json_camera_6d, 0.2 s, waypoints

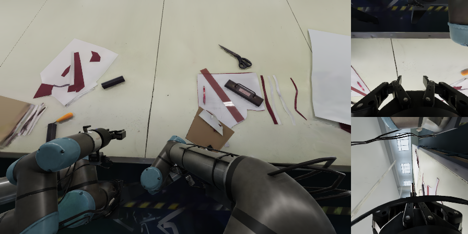R 159 146 639, 86 -50 14, 2 31 95, 5. L -280 68 637, 3 -9 100, -100 -3 3, 68. Camera 794, -1 -39 -92
{"right": {"position": [0.159, 0.146, 0.639], "rotation": [0.518, 0.809, -0.279, 0.023, 0.313, 0.949], "gripper": 0.005}, "left": {"position": [-0.280, 0.068, 0.637], "rotation": [-0.026, 0.996, 0.087, -0.999, -0.028, 0.030], "gripper": 0.068}}

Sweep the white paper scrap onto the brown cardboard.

{"right": {"position": [0.239, 0.061, 0.664], "rotation": [0.304, 0.899, -0.316, 0.044, 0.318, 0.947], "gripper": 0.000}, "left": {"position": [-0.280, 0.067, 0.638], "rotation": [-0.027, 0.996, 0.088, -0.999, -0.030, 0.030], "gripper": 0.067}}
